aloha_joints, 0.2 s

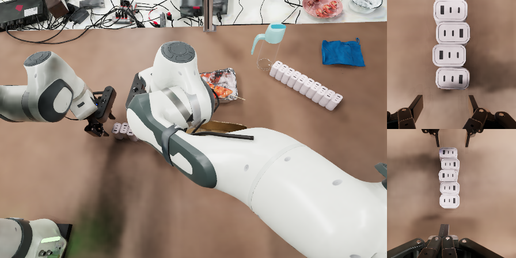R joints 99 58 -54 -83 65 127 -56, 364 167 124, 4 30 -95, 99 -13 0, 0. L joints 4 12 -22 -151 -11 163 90, 403 376 37, -3 -14 -99, -99 12 1, 70. Camera 7 0 782, 46 7 -89, 4 -100 -5
[0.070, 0.214, -0.384, -2.633, -0.197, 2.842, 1.579, 0.80, 1.732, 1.014, -0.944, -1.441, 1.141, 2.210, -0.969, 0.00]

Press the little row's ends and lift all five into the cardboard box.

[0.260, 0.204, -0.550, -2.651, -0.498, 2.824, 1.918, 0.33, 1.689, 1.080, -0.887, -1.400, 1.210, 2.284, -1.000, 0.00]
